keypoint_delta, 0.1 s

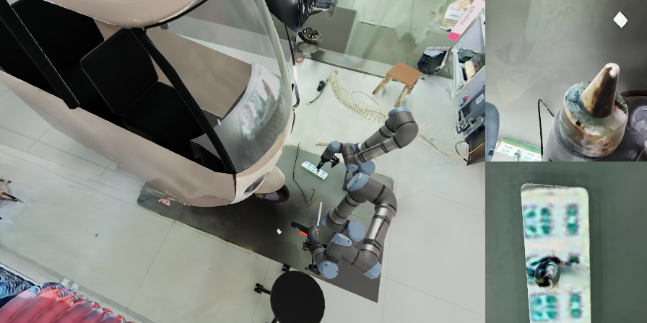R 640 1776 990, -5 100 3, -63 -1 -78, 87. L 390 1422 299, 5 83 56, -100 0 9, 57. Camera 1934, 0 87 50, 100 0 0

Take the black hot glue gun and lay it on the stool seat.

R504560505499500506497500496 L477500391514500489435500510
